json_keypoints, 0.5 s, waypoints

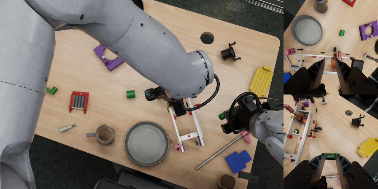R 367 -155 98, 33 36 -87, 72 -69 0, 22. L 342 27 137, 7 7 -99, 78 62 10, 26. Camera 93 23 937, 27 9 -96, 33 -95 0
{"right": {"points": [327.0, -197.8, 203.3, 351.6, -140.5, 98.6, 382.4, -169.8, 98.4]}, "left": {"points": [334.3, 18.5, 256.3, 360.3, 41.6, 139.1, 324.4, 13.1, 134.6]}}

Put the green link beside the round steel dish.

{"right": {"points": [294.5, -69.5, 256.4, 330.1, -17.4, 153.8, 344.2, -31.6, 153.5]}, "left": {"points": [309.6, 136.4, 245.7, 318.2, 135.5, 123.8, 293.9, 97.2, 131.1]}}
